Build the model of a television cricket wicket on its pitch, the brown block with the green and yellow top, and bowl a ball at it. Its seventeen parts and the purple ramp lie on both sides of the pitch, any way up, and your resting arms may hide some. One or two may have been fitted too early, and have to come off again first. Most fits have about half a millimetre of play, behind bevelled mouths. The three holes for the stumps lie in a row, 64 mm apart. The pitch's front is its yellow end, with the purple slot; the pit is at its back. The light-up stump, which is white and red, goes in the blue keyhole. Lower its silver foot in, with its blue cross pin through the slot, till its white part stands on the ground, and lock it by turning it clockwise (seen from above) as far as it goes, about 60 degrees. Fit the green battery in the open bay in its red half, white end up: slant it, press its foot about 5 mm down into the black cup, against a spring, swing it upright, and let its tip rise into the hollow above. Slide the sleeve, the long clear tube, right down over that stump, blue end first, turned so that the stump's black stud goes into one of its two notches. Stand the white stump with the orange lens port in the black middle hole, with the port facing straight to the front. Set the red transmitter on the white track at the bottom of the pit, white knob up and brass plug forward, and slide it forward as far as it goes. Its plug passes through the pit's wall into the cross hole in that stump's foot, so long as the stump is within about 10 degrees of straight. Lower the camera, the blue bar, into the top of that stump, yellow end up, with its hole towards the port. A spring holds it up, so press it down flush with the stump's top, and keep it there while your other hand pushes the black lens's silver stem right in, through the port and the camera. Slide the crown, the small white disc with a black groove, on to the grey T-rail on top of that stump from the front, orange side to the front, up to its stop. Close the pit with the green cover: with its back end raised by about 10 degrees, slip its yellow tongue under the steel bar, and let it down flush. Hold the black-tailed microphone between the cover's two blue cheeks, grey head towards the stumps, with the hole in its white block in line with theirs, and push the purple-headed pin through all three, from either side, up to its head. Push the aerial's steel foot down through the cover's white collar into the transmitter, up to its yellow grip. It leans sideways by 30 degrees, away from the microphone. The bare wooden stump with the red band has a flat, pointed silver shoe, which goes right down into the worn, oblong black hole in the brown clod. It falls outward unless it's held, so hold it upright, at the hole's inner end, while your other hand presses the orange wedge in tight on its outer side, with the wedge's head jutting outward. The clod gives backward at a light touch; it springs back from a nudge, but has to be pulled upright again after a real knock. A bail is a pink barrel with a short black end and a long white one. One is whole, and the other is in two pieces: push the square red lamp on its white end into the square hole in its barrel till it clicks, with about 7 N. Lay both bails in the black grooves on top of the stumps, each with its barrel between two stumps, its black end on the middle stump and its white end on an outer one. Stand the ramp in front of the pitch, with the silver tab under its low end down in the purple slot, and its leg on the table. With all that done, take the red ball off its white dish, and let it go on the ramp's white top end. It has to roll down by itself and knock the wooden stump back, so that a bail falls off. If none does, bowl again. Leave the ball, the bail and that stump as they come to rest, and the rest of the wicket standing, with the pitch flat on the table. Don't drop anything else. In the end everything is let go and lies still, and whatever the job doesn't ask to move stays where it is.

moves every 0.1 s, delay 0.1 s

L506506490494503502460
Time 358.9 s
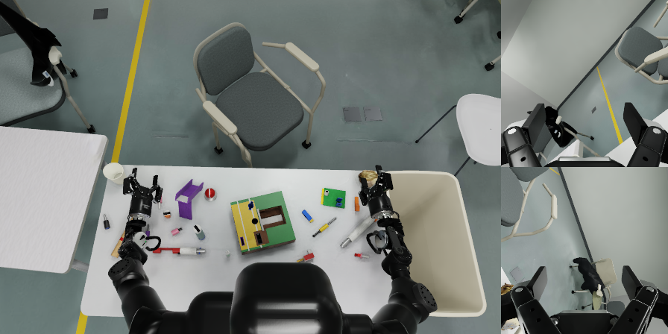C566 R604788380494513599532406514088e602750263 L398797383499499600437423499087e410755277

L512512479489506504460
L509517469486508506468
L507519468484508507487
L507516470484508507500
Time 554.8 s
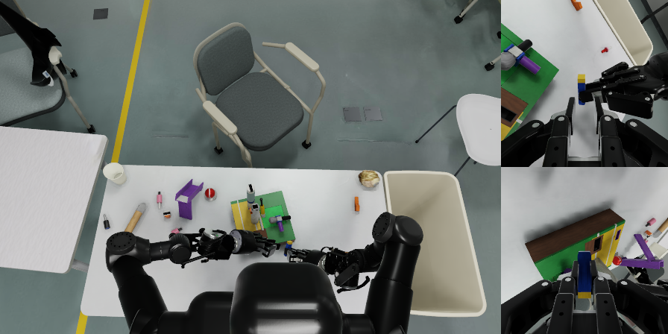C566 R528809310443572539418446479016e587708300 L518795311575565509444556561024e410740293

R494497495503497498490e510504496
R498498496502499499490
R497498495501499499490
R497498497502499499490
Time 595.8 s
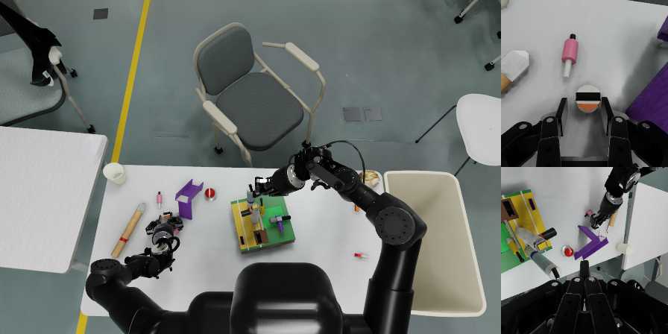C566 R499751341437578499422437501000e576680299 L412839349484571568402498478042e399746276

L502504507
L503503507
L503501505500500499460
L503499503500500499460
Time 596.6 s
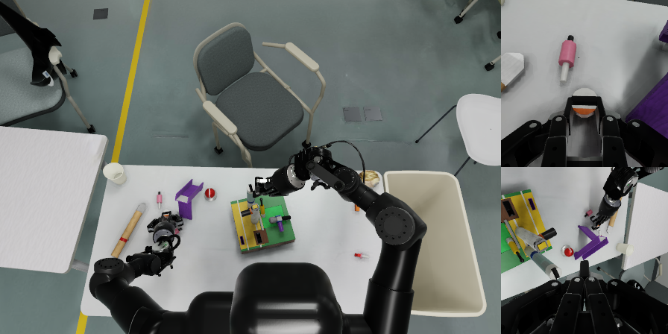C566 R499751341437578499422437501000e576680299 L412840351484571569402499478028e400747276

L501499501
L502499502
L502499502
L501499502
L501499502
L502499502
L502499502
L502499502
L501499502
L501499502
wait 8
L501488500
L500475500
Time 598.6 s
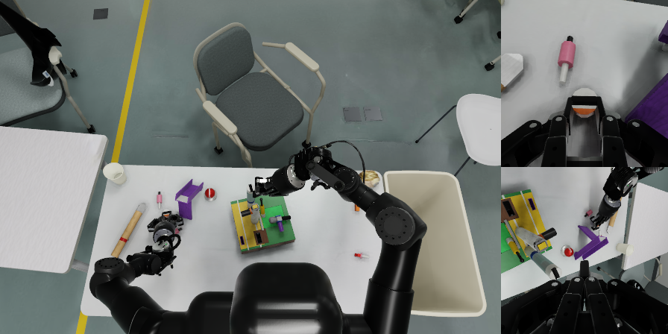C566 R499751341437578499422437501000e576680299 L413839351484571569402499478028e398745276

L495468499499506503490
L490468497499513506490
L488468494499516507490
L488468491498517507490
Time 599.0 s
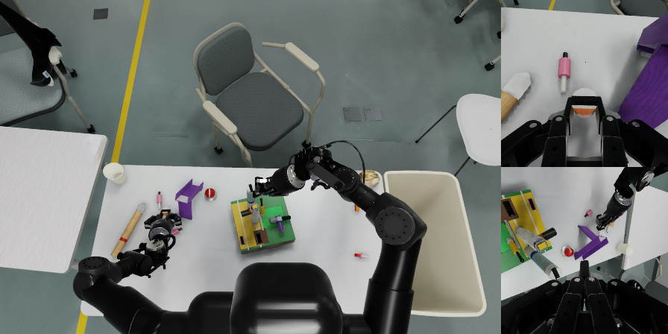C566 R499751341437578499422437501000e576680299 L413828350490572569401495491028e392736275

L491465489498518506490
L494463488498518506490
L502461488498518505490
L509460488497518504490
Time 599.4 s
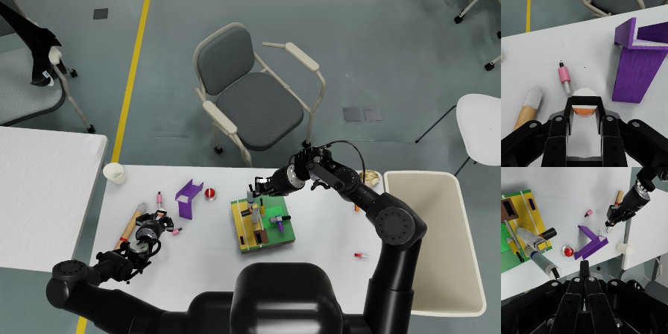C566 R499751341437578499422437501000e576680299 L413814344506575566403487523028e384720269

L517460488498518503490
L523461489498518502490
L532463490498519500490
L536463494499519500490
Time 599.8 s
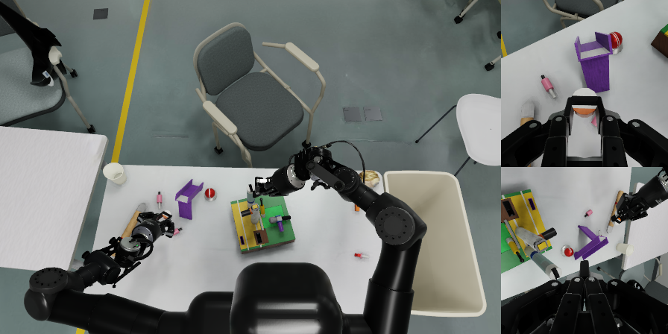C566 R499751341437578499422437501000e576680299 L423801338520578559412487546028e382710264

L535471496499516500490
L532478498499512499490
L532481498499512499490
L522487500500508499490
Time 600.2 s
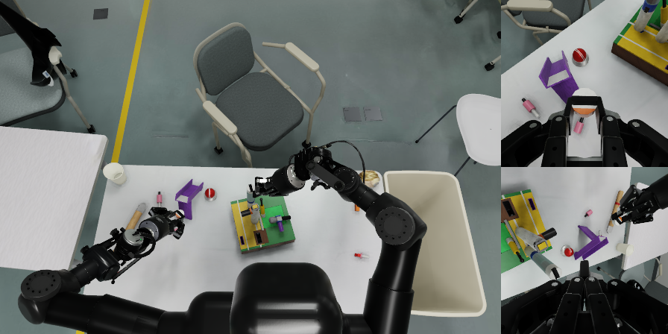C566 R499751341437578499422437501000e576680299 L437791336533579551424490564028e382706264

L523489501501508499490
L530490498499510499490
L537486499499512498490
L525490500500508498490
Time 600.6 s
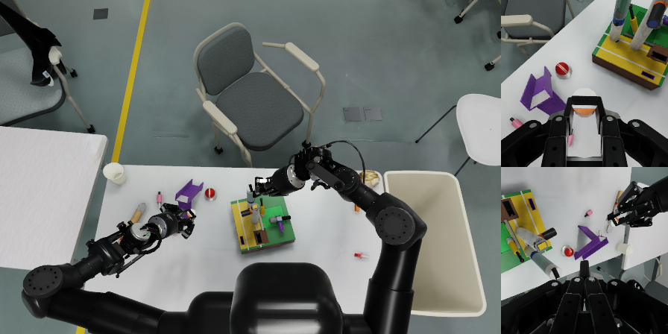C566 R499751341437578499422437501000e576680299 L447786335541580545433492574028e383706267

L525492501500508498490
L531493501500510498490
L537491502500512498490
L525494501500508499490
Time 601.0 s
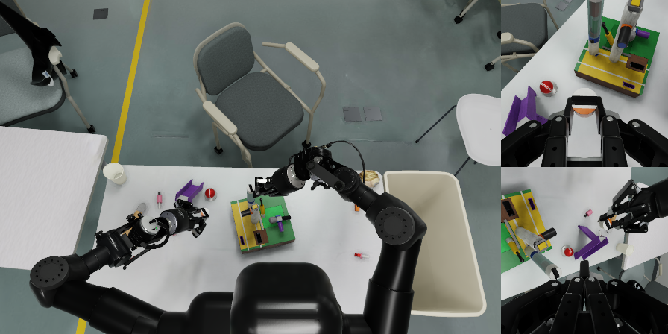C566 R499751341437578499422437501000e576680299 L459783335548579538443495582028e385708273

L526496503501508498490
L532498504500510498490
L539497504500512497490
L527497503500508498490
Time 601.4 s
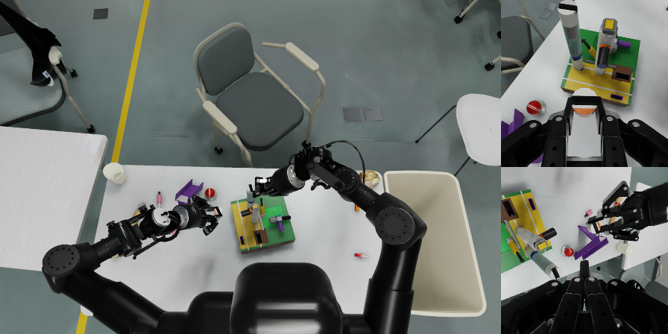C566 R499751341437578499422437501000e576680299 L471782336555577531454497589028e389710281

L526500503500508497490
L528502505501510497490e517500522
L528502504501510497490e518499522
L524499505501508498490
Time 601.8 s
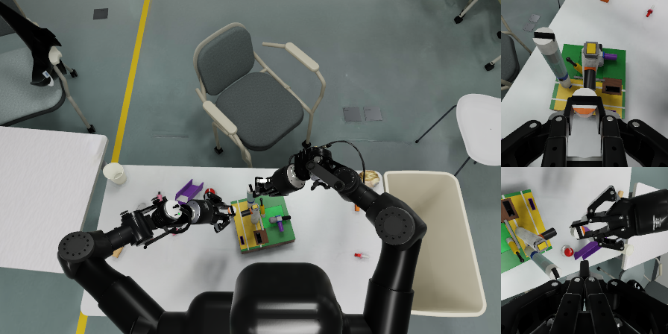C566 R499751341437578499422437501000e576680299 L482782337562575524466498594028e394712288

L514500503500505499490
L512502501500504499490
L511502502501504499490
L511502501500504499490
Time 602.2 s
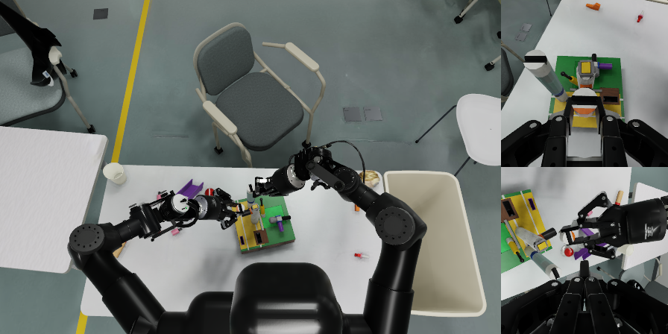C566 R499751341437578499422437501000e576680299 L489783339566573519474498596028e399713293

L508502502500504499490
L507502502501503500490
L506502501500502500490
L507501501500503499490
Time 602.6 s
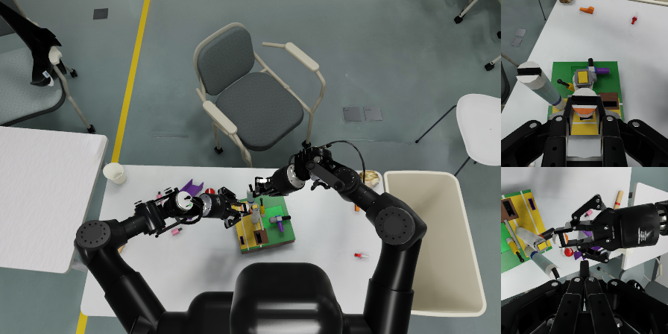C566 R499751341437578499422437501000e576680299 L491783339567573516478499597028e401714295

L506501502500503499490
L505501501
L502501500
hold
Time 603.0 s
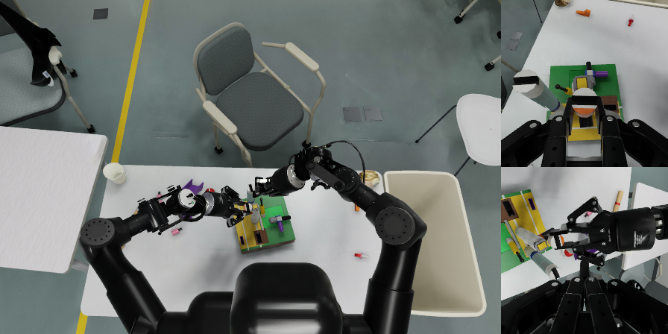C566 R499751341437578499422437501000e576680299 L494783340568572514480499598028e403714297

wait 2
L499501500501497500490
L499501500501493500490
L498501498500492500490
L498500498500492500490
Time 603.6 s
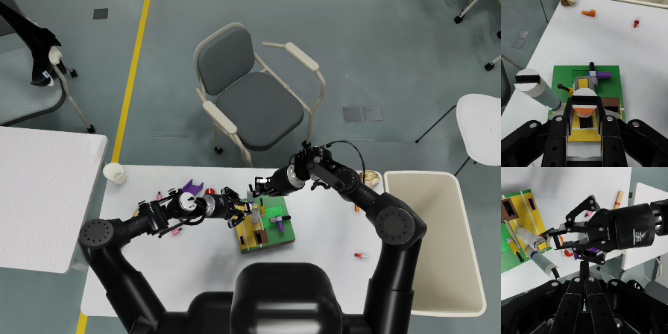C566 R499751341437578499422437501000e576680299 L494783340567572520473498596028e402715296

L499500499500493500490
L500500499499495500490
L502501500
L505500501
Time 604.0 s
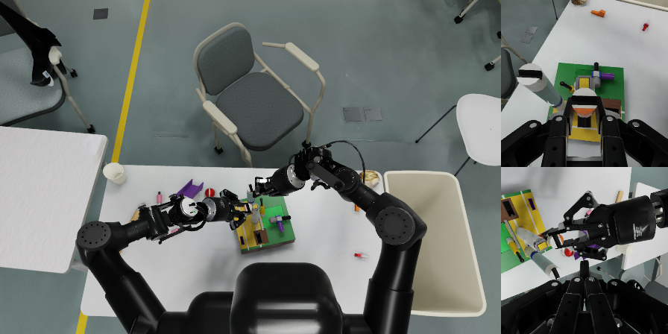C566 R499751341437578499422437501000e576680299 L494783340565572524467498594028e401716295

L507500501
L507500502
L504500502
L502499501e502495502
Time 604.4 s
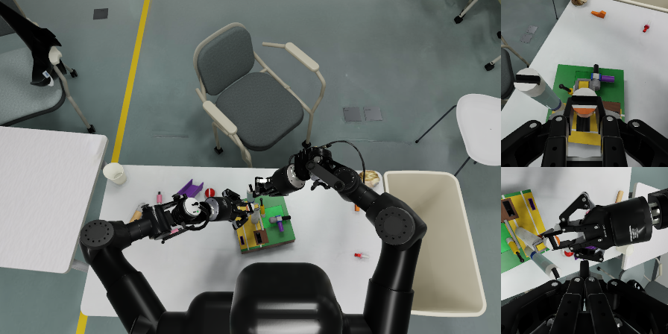C566 R499751341437578499422437501000e576680299 L496784340565572524466498594028e403716296

Le501495502
hold
hold
hold
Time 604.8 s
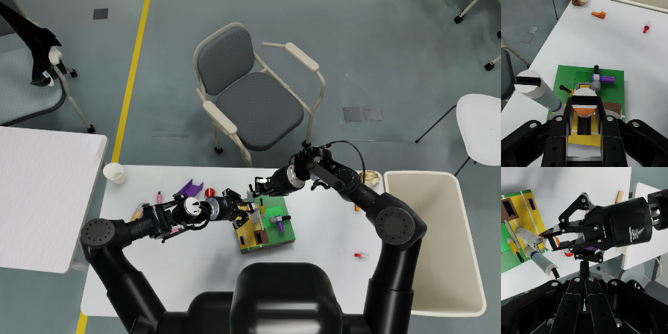C566 R499751341437578499422437501000e576680299 L496783340565572524466498594028e403715297

hold
L504500501
L508501502
L509501503
L505501501
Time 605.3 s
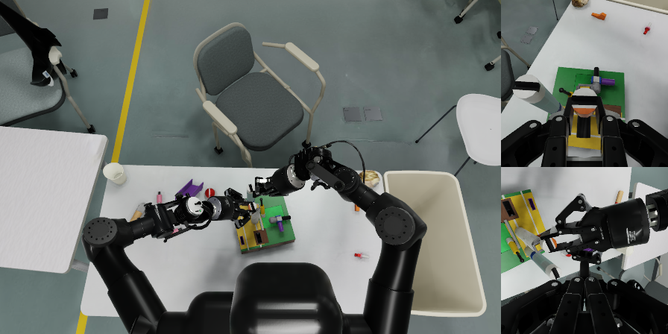C566 R499751341437578499422437501000e576680299 L498784341565572525466498594028e404716298

L504500501
L505500501
L504500501
L504500500e504494504
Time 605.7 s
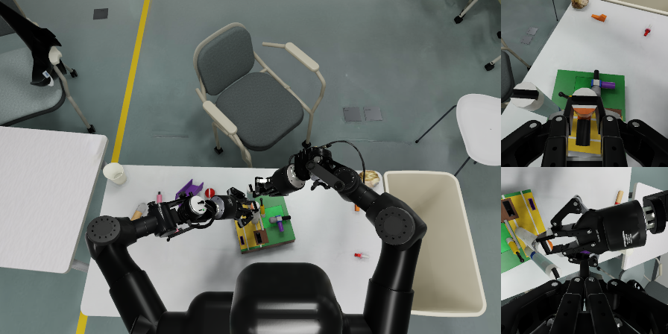C566 R499751341437578499422437501000e576680299 L500784341565572525466498594028e406716299

L505499499e505493504
L504498500
L503499499
L502499499
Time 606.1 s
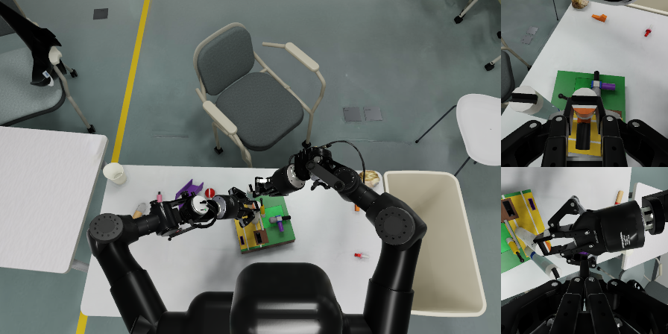C566 R499751341437578499422437501000e577680299 L501784342565572525466498594028e407714300

L502499499
L502499499
L502499499
L502499499
L502499499
L501499499
L501499499
L501499499
L501499499
L501499499
hold
R511508501503501498500 L501500499
R522516502506502496500 L500501500
R529520503507503496529 L500501500501500500514
R530521503507503497529 L500500499501500500510
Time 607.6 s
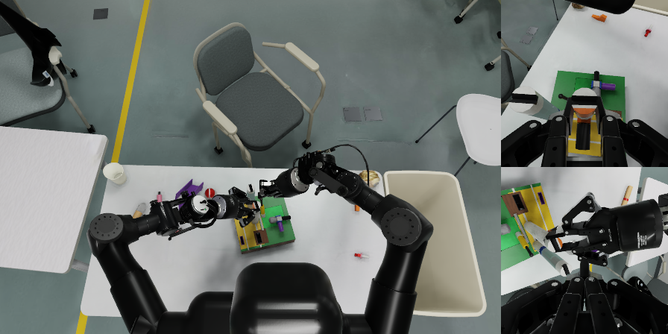C566 R505756342441581506419441498008e581680297 L501783342565572525466498594029e407714300

R528520502506503497522 L500500499500500500507
R528520502506503497505 L493497500
R529521502507503497500 L488492498
R531523502506503496500 L485489499
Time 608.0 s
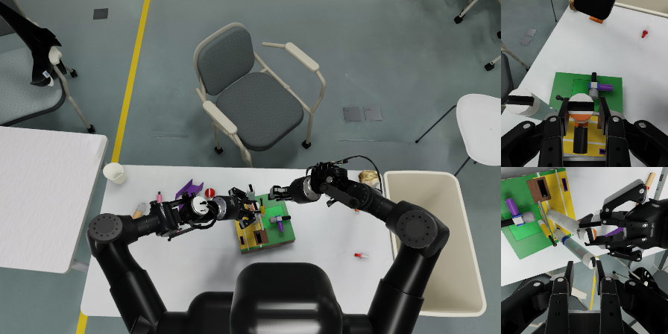C566 R517765343445582517416446494029e589681295 L500782340565572524467498594037e406713299

R520514501503502498500 L488493501e494488496
R519514501504503498500 L488492501e494487496
R526518503506503497500 L487489500
R531523501506503496500 L485487499
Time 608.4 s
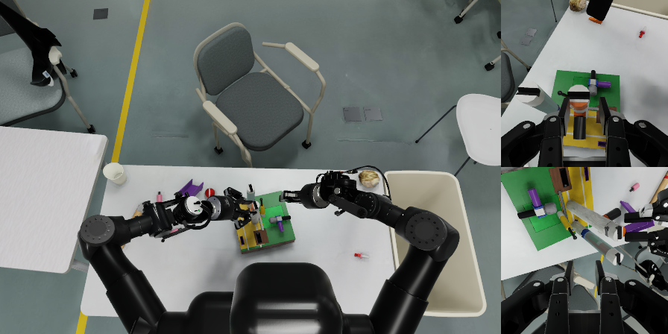C566 R526772344450583524414450493029e594683293 L497777339566572524467498594037e403709297

R520514501504503498500e513509496 L489493500
R519514500503503497500e513509496 L491487502
R526518503506503496500 L492480501
R531522502506504496500 L491474502
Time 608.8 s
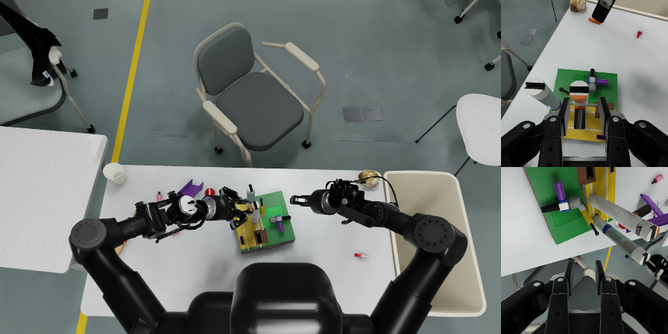C566 R534777345454583532411454492029e598685292 L494773338565572524467499594037e401706295

R520515500503503498500 L493484502
R519514501503503497500 L497482504e500483497
R525518503506503495500 L500475503e503478498
R531523502506504494500 L503466506
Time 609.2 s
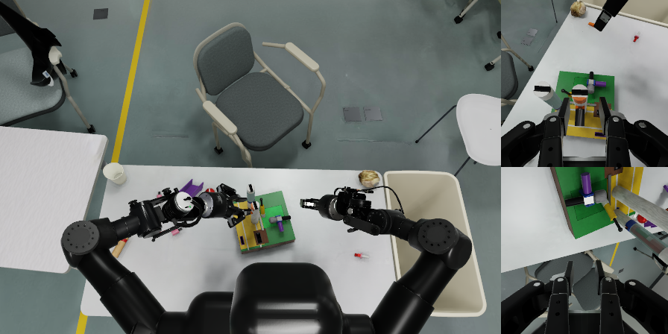C566 R546785346461583541408461493029e602688290 L494763338565572524467499594037e400700293

R520515500503503497500 L500479505
R520515500504503497500 L499484504
R526518503506503495500 L498484503
R531524501505504494500 L499479504e504480496
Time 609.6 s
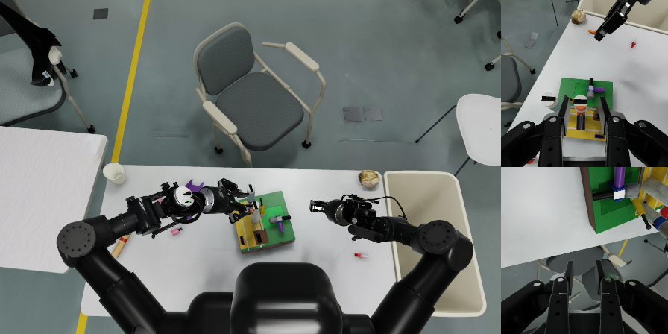C566 R555792347469582548406467494029e604692289 L495755338565572524467499594037e401694292

R519514501504503496500 L498487504e504480496
R519515500503503496500 L498491506
R526519502504503495500 L498498503
R532524502504504494500 L497501502
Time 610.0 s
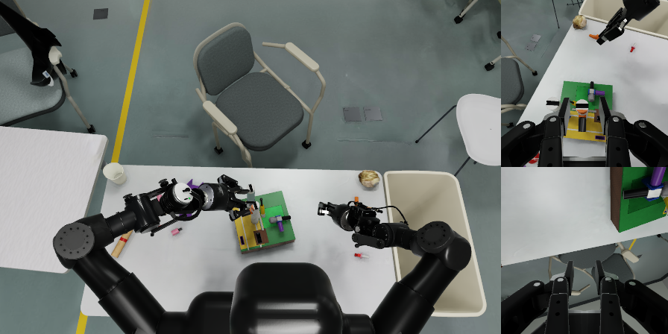C566 R563797348475580554404473496029e605695289 L495751338565572525467498594037e402690291

R519515501503503497500 L497502502
R518516500502502497500e504514498 L497502502e504490499
R525519502503502495500 L497502502e505488498
R531523502503503495500 L499497503
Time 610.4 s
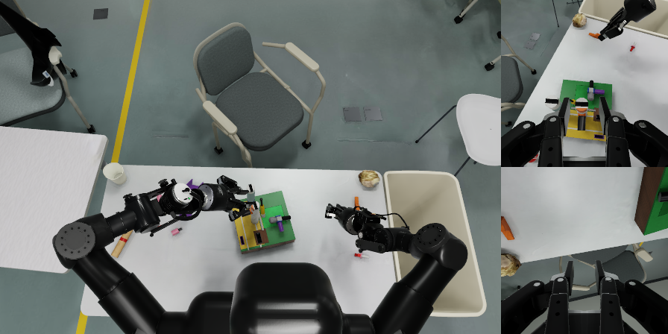C566 R572805349482579559402479498029e606701289 L495752338565572524466499594037e402688291

R519516501502502497500 L499499502
R519516501502502496500 L498501502
R524520502503502495500 L497501502
R529524501503503494500 L497501502
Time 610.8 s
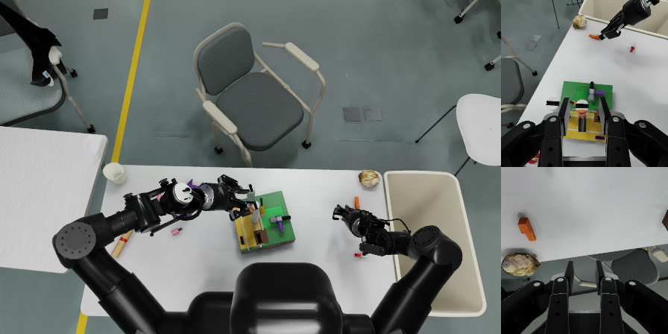C566 R582812350489577563401485501029e606706289 L495751338565572524467498594037e403687291

R518516500501502496500 L497502502e503492499
R516516501501502497500 L497502502e504491499
R519518503502502496500 L499498502
R519519502502502496500 L499500502
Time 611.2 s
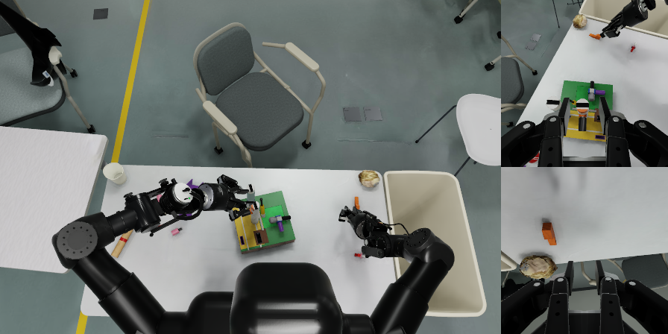C566 R591819351496576565400491504029e605713289 L495751339565572525467498594037e404685291

R514515502502501497500 L498502501
R508509501 L497501502
R506507501501501498500 L497501502
R506507503501501497500 L497501502
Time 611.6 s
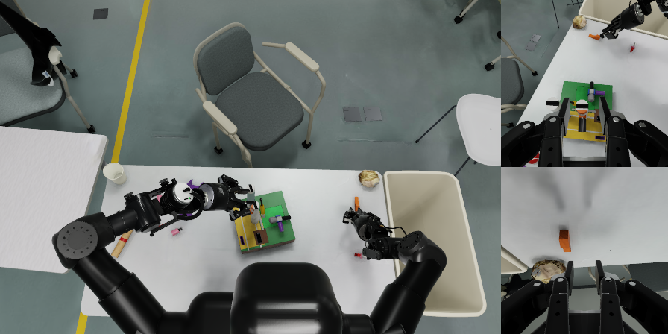C566 R597824352500574567400496505029e604719289 L495751338565572524467498594037e404684291

R506508503501501497500 L497502502
R505507502e500510497 L497502502e503494499
R504506501501501498500e501509496 L497502502e503493499
R505506500 L499499502
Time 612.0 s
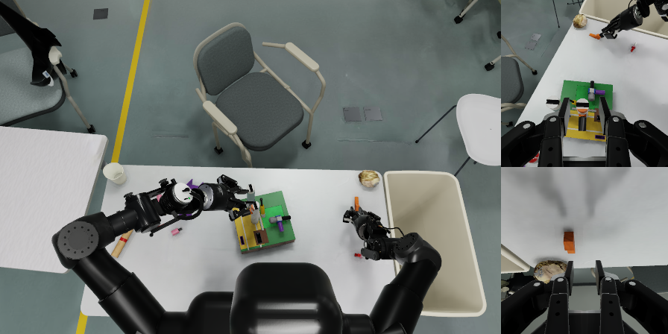C566 R598826354503573568400499506029e603722288 L495751339565572525466498594037e405684291

R504506501500501499500 L498500501
R504506501500501498500 L497501501
R502504500 L497501502
L497501502
